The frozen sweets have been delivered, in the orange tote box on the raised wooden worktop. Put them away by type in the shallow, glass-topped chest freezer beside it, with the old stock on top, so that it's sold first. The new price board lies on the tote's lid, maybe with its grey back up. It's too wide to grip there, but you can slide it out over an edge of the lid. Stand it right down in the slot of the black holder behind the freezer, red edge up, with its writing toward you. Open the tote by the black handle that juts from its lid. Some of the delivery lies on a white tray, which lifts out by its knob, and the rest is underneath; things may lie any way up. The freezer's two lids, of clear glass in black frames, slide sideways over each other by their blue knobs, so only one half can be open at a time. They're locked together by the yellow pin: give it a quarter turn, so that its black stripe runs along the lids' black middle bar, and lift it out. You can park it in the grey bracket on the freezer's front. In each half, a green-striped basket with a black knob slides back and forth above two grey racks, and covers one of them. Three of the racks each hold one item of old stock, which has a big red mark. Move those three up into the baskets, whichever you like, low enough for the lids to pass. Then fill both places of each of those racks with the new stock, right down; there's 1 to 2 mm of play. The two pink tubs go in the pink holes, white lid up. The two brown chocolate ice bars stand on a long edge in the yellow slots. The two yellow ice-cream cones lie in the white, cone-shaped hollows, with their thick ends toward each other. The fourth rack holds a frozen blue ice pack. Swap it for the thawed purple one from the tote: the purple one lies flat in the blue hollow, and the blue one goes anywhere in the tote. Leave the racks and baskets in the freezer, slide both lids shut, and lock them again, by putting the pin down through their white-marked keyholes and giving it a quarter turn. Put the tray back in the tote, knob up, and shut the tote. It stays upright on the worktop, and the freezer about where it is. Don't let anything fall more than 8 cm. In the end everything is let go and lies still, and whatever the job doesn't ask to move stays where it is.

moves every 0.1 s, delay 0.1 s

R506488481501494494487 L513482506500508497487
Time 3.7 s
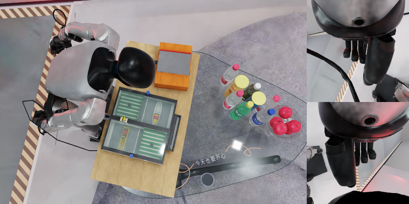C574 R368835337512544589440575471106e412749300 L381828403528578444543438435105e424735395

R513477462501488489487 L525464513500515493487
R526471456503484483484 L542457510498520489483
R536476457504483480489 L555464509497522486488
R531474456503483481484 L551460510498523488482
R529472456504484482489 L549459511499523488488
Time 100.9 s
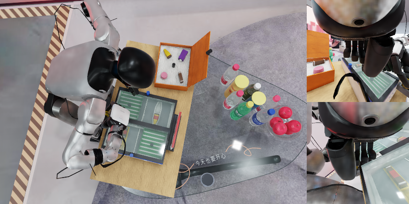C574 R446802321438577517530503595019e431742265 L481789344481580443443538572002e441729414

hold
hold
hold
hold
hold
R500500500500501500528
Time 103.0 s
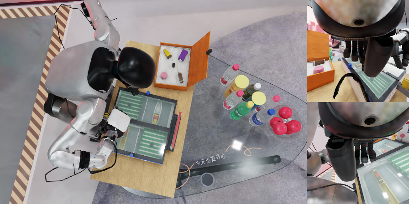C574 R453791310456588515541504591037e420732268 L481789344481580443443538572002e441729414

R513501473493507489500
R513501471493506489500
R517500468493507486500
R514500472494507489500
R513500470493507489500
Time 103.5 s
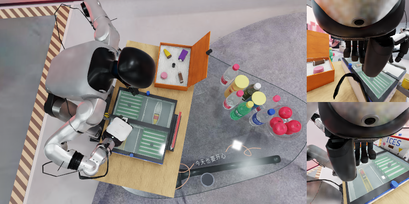C574 R460791299476597511552503586037e415735273 L481789344481580443443538572002e441729414

R517499467492508487500
R516499470493507488500e498509507
R515499469493507489500e501508504
R518498465493508488500
R518498468494508489500
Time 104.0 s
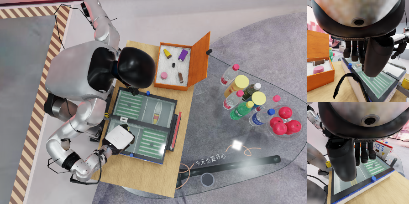C574 R468790288497600505559498581037e415741276 L481789344481580443443538572002e441729414

R516498466494509489500
R519497465494509487500
R518498466494509488500
R513504473494506492500
R509512478495506494500e495494502
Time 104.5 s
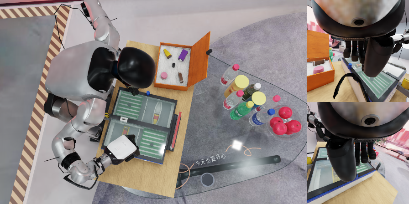C574 R476789277514599498566492575037e417745278 L481789344481580443443538572002e441729414

R505515484496504497500e492489500
R503515490498503498500
R503514493
R500514494
R499511494e497490497
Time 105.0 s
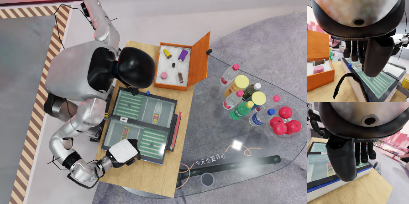C574 R478796275517599496567492574037e415743278 L481789344481580443443538572002e441729414

R499509494e496487495
R501507495
R504507495
R501507495
R500508493e500491494
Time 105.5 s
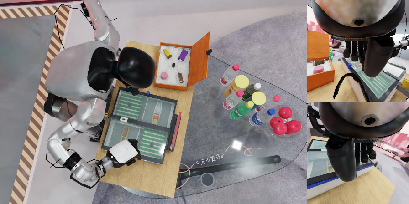C574 R478800275517599496567492574037e415741277 L481789344481580443443538572002e441729414

R500506494e499488493
R501502495
R502499495
R501499493
R500499493
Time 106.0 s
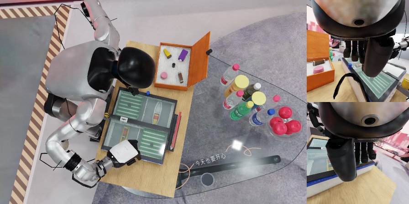C574 R478801275517599496567492574037e415739276 L481789344481580443443538572002e441729414

R500499494
R500499495
R500499496
R500500497
hold
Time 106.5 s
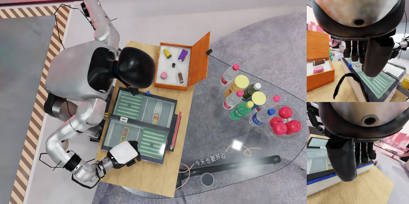C574 R478801273517598495568492573036e415739276 L481789344481580443443538572002e441729414

hold
hold
hold
R500500500500499500464
R500500500500499500464
R500500500500500500489
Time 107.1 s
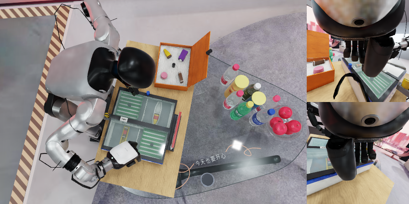C574 R477801273516598495568493573017e415739276 L481789344481580443443538572002e441729414

R500500501500500500489
R500500501500500500489
R502499508
R504499514
R506499525
R508499533
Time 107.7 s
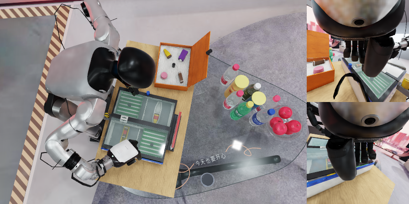C574 R478801276516598493569493572017e413739278 L481789344481580443443538572002e441729414

R510498540e493503512
R510499542e494503511
R510499541
R510499540501498499490
R508499530
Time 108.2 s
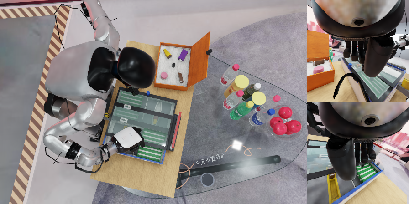C574 R482801291516598493569494572017e411742283 L481789344481580443443538572002e441729414

R506499526
R506499524
R506499524
R505499521
R504499516
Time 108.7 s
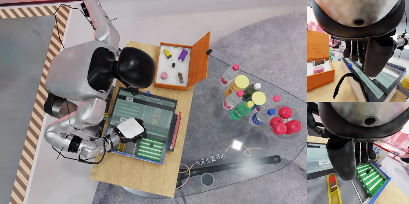C574 R484801299516598493568494573017e411744287 L481789344481580443443538572002e441729414

R504499514
R503499514
R503500515
R503500515
R503500515
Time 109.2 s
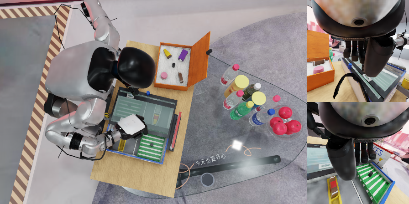C574 R485801302517598493568494573017e411746289 L481789344481580443443538572002e441729414

R502500512
R502500509
R501500507
R501500507
R501500506
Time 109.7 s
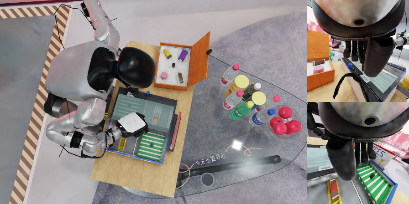C574 R485801304517598493568493573017e411746290 L481789344481580443443538572002e441729414

R501500506
R500500505
R500500504
R500500504
R500500503
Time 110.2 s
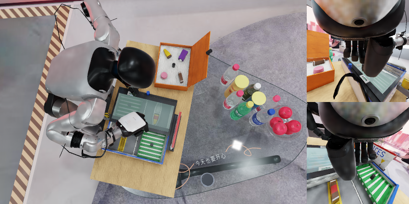C574 R485801305517598494568493573017e411747290 L481789344481580443443538572002e441729414

R500500503
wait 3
R500500500
R500500500500500500530
R499500501500500500530
R499500501501500501518
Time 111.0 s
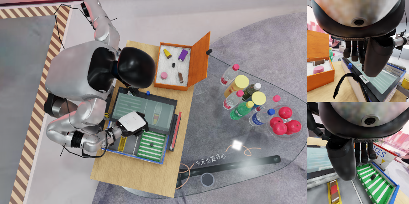C574 R486801305517598493568493573032e411747290 L481789344481580443443538572002e441729414

R500499502501500500506
R500498502501500500505
R500499501501500500505
R500499501501500500505
R497489503502499496500
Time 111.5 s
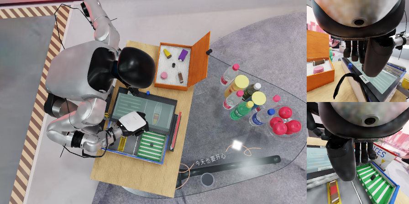C574 R486801305517598494567493574033e410746292 L481789344481580443443538572002e441729414

R494479504502499492500
R491479506503499485496
R490485507504498480500
R488492506507502481500e486468506
R484497505509506485500e491468492
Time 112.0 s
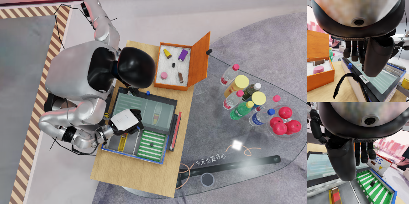C574 R481794308536593502564474572033e405738297 L481789344481580443443538572002e441729414

R487496502511514491495
R489497499512518497495
R490498498513518503500e496486508
R490499498513518506500e497485504
R491500497513518508500
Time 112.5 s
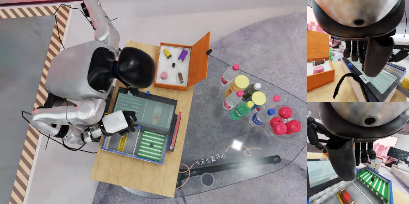C574 R476793308541591509577460549030e402729299 L481789344481580443443538572002e441729414

R491501495512519510500
R492500496512518510500
R493499497512517510500
R493500498512517510500
R493500497513517510500
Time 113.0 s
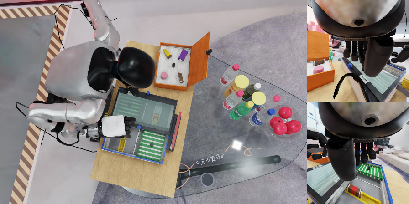C574 R473793304531594515593467518030e401723303 L481789344481580443443538572002e441729414

R493500497513517510500e500486506
R492500497513517511500
R493500497512517511500
R494501496512517511500
R494510497511515510500
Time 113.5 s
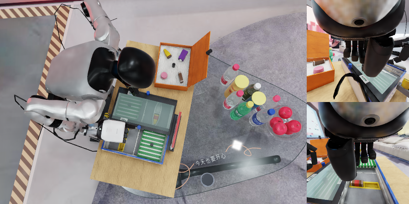C574 R470793302522594525597481487030e401719306 L481789344481580443443538572002e441729414

R493518497510515509500
R495523499506509506500
R494523500503504504500
R494521502500500503500
R494518502500499503500
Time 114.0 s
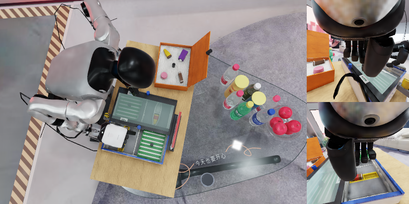C574 R470800300520593531595489471030e401724307 L481789344481580443443538572002e441729414

R495514502
R495512502
R495511501
R496511501
R496511502
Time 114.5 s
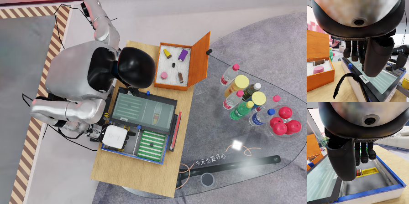C574 R470805300519593532595490470030e401728307 L481789344481580443443538572002e441729414

R496509502
R496506502
R497503502
R497502502
R498502502
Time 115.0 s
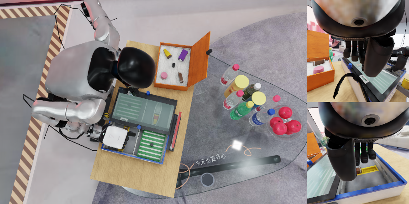C574 R470807300519593532595491470030e402729307 L481789344481580443443538572002e441729414

R498502502
R498501502
hold
hold
hold
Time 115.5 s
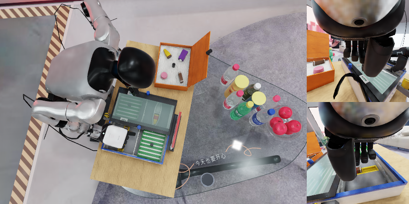C574 R469807301518593531596491472030e402730306 L481789344481580443443538572002e441729414

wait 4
R500507500
R499514500
R498519500500499500500
R497520500
R498514500
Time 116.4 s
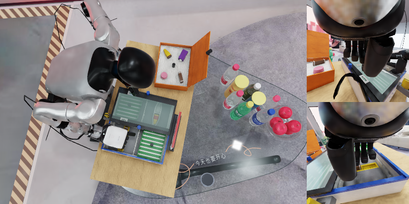C574 R469813301518593531596491473030e402733306 L481789344481580443443538572002e441729414

R498507499
R498504499500500502473
R498504499500500502473
R500502499499500501492
R500502499499500501492
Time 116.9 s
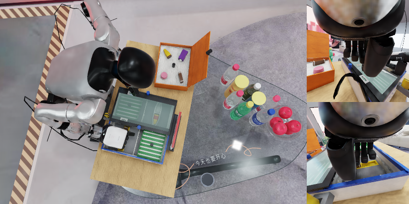C574 R469814301519593532596490473013e403734305 L481789344481580443443538572003e441729414

R499502499500500501492
R499489500
R499477500
R502465499
R505461500
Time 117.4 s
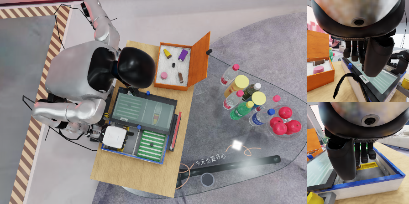C574 R466809301514594531596494474014e402729306 L481789344481580443443538572003e441729414

R508459500
R508459501500500497492
R519467492499501496492
R530474483498502494492
R528482482498503494492
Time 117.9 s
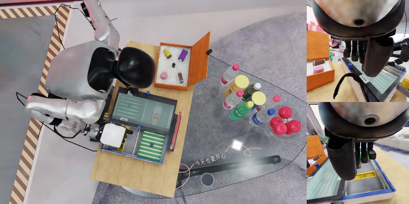C574 R471795299517594530596491474014e401720306 L481789344481580443443538572003e441729414

R527490479498503495492
R530495477497503495492
R535497473496503494492
R524497479497503496492
R524497479497503497492
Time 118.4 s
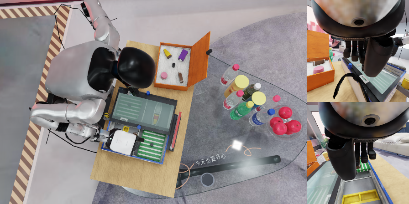C574 R483793290525594525594483471014e402731301 L481789344481580443443538572003e441729414

R526499476497503497492
R533498472496504495492
R522499477497503497492e511525494
R522499478497503498492
R527498476498502498492
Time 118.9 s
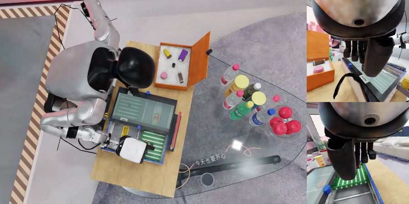C574 R494794281528594521592479468014e408743295 L481789344481580443443538572003e441729414

R533497473498501498492
R523497478
R514498487503499504492
R512497497508495509492
R510501500508494508492
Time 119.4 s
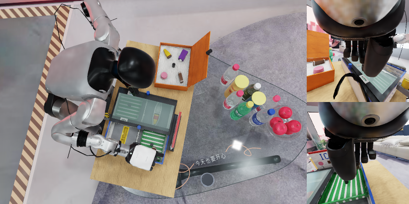C574 R503795276522594526595486471014e415751288 L481789344481580443443538572003e441729414

R503508500506497506492
R500512497503499502492
R502511497
R504510497499500497492
R505507497498500496492
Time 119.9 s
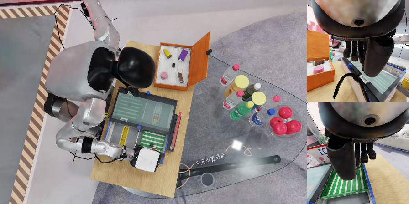C574 R502802277514593534596495473014e419752283 L481789344481580443443538572003e441729414

R505504496498500496492
R505502495498500497492
R505501495498500497492
R506501495498500497492
R506501496498500496492
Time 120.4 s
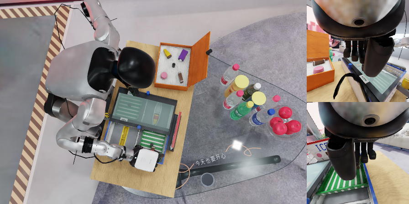C574 R501807277514593533596495473014e419753284 L481789344481580443443538572003e441729414

R506502496498500497492
R503502496
R501502496
R499501496
R499501496
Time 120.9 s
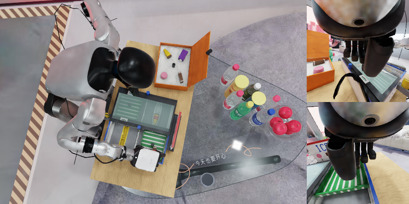C574 R503807277518593532596491473014e419753284 L481789344481580443443538572003e442729414

R499501496
R500501496
R500501496
R499501496
R499501496
R499501496
R500501496
R500501496
R499501496
R499501496
R499501496
R500501497 L513500506501497500514
R500501498 L527500512503493500510
R500501500 L537500517505491501500
L529499513504493500500
L530499513504494500513
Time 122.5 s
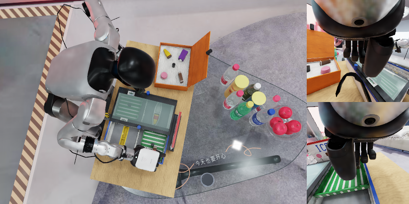C574 R504807277518593532596491473014e419753285 L489790348484582445437534569004e444729415

L535499515504493500513
L542498518505491500509
L531498514504493500505
R499501499500500501528 L532498514504493499514
R499501499500500501528 L536498516505492499514
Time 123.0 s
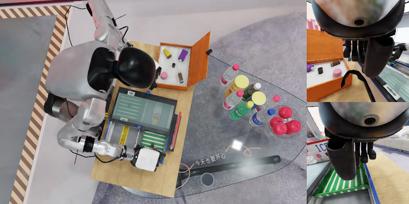C574 R503807277518593532596491473015e419753285 L501790353487584448429528565017e447730416

R499501499500500500516 L544498520506491499509
R504494496499500497506 L532497515505494499505
R504487495500501497505 L532497517504493500514
R502482494501501497505 L536498521505490500514
R501478496502501497505 L543497525505488500509
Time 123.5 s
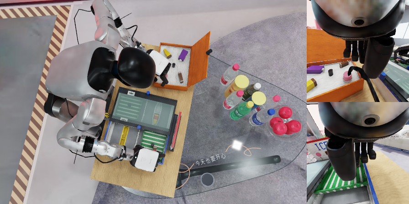C574 R502806276517593532596493472028e419753285 L514791359490587452422523558031e451732416

R502483497501501497505 L532497521504491499505
R500486500505503494505 L528498525503488501508
R496487500509505492505 L530498531503484502508
R497489500508504493505 L529496528503486501507
R497488499509505492505 L524497531501484502506
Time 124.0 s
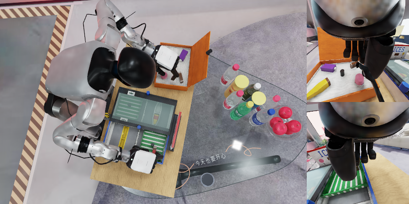C574 R500801276524589538594489468028e415750286 L523793369492588454412515544035e454734416

R496487499511506490505 L521497535500482504505
R496490499508505492505 L520497538500479504505
R500493499504503495505 L519496536500480504505e497507497
R502496499501501498505 L516495529500484502505
R501497499501501499505 L515497522500490499500
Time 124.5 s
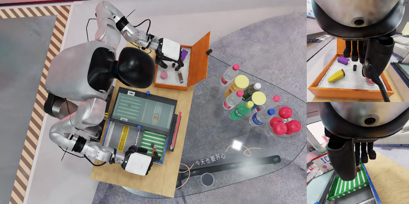C574 R499798276532584544591485462028e413749288 L526795380494586450402505520036e454736415

R501497498501501499505 L514502517501493498500
R501497498501501499505 L514503514501495497500
R501498499500500499505 L513502511501496497500
R500499500500500499505 L510502511502497497500
R500500500500500500505 L511501509501497497500
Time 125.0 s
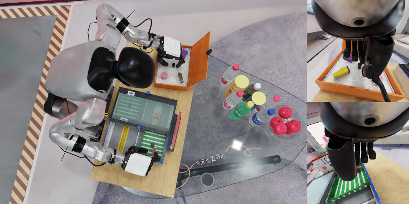C574 R499798276534583545591484461028e413749288 L527799384495586450401503514037e453739414

R500500500500500500505 L512500509501497497500
R500500500500500500505 L512500510501497497500
R500500500500500500505 L511498509501497497500
R500500500500500500505 L511495507501498496500
R500500500500500500505 L512493506502498496500
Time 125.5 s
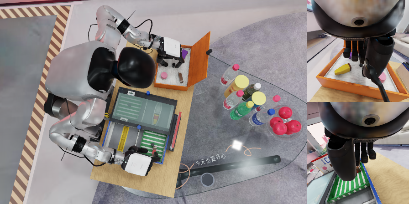C574 R499798276534583545591484461028e413748288 L527802385495586449401502512037e454740413

R500500500500500500505 L512492507502498496500
R500500500500500500505 L512492507502499496500
R500500500500500500505 L511491506501499496500
R500500500500500500505 L510492505501499496500
R500500500500500500505 L507495505501499497500
